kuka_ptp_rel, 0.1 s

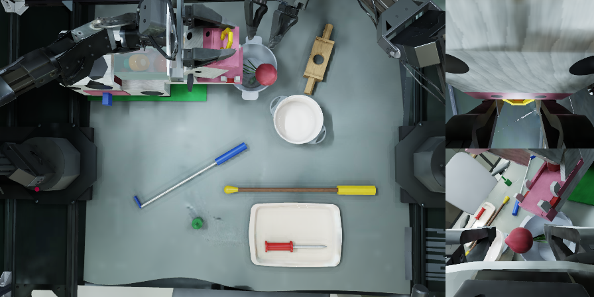R joints -52 55 -47 60 112 -68, 268 -42 138, -85 35 -40, 53 57 -63, 61. L joints 44 1 30 -112 48 126, 224 22 270, -1 -100 -9, 100 -1 -1, 39. Camera 9 3 859, 3 5 -100, 0 -100 -5

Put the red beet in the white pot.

R: PTP_REL {A1 -0.45, A2 -0.08, A3 1.05, A4 0.02, A5 -0.01, A6 -4.70}
R: GRIP(61.6)
L: GRIP(33.1)
